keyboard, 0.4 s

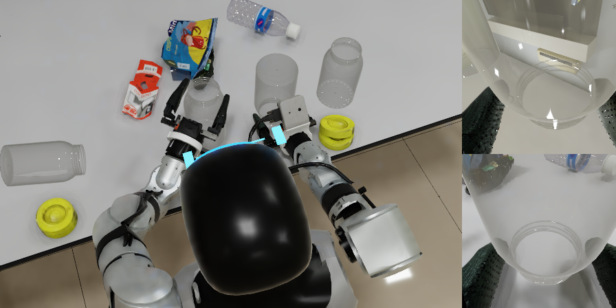R 88 945 679, -37 28 89, 93 1 38, 69. L -47 829 639, 38 -25 89, -92 -15 35, 68. Camera 967, 0 85 52, 100 0 0

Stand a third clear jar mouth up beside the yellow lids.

R> a2 r2 s1 x7 L> x5
